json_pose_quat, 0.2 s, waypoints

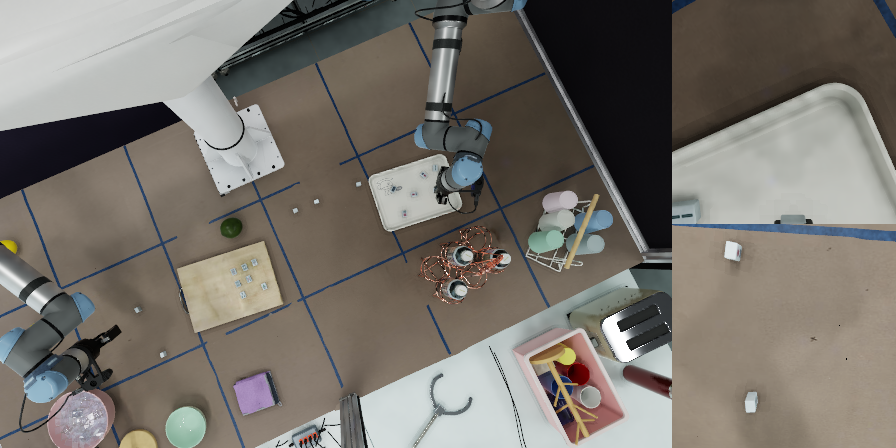R 425 -621 146, -26 -2 -97, 7 -100 0, 88. L 449 592 59, 0 0 -100, 85 -52 0, 16. Camera 521 155 1396, -8 4 -100, 42 91 0
{"right": {"position": [0.425, -0.621, 0.146], "rotation": [0.004, 0.991, 0.034, -0.130], "gripper": 0.088}, "left": {"position": [0.449, 0.592, 0.059], "rotation": [0.002, 0.872, 0.490, -0.001], "gripper": 0.016}}

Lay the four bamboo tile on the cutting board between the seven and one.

{"right": {"rotation": [0.004, 0.991, 0.034, -0.129]}, "left": {"position": [0.449, 0.488, 0.081], "rotation": [0.002, 0.907, 0.421, -0.002], "gripper": 0.000}}
